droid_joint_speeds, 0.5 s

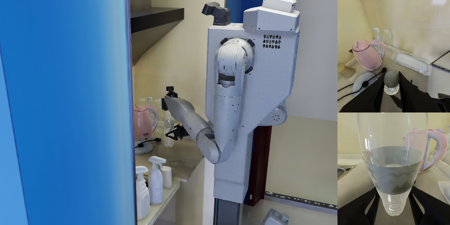R joints 29 -10 7 103 -7 6 -4, 444 -202 110, 97 9 -21, 9 -100 -1, 58. L joints 1 2 -37 -110 -15 45 35, 442 -207 281, 38 -78 -50, -90 -44 1, 31. Camera -316 1677 984, 35 -87 -34, -93 -38 0

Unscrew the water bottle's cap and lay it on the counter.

[0.29, -0.23, -0.09, 0.16, -0.12, 0.14, 0.28, 0.80, 0.06, 0.11, -0.01, 0.19, 0.09, -0.30, 0.15, 1.00]
